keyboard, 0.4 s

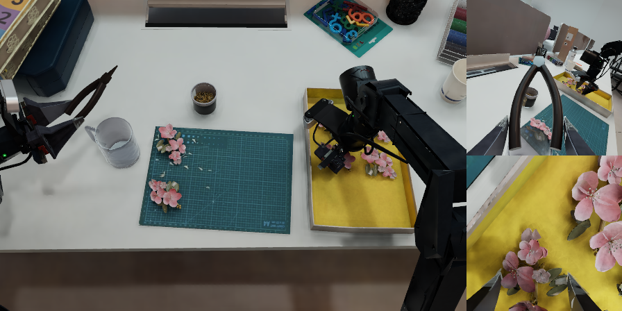R 235 825 400, -6 99 9, 73 -1 69, 59. L -272 661 396, 86 0 52, 49 -31 -82, 49. Camera 851, 1 90 43, 100 -2 0

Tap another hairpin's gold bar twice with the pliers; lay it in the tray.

R> d2 z15 L> x19
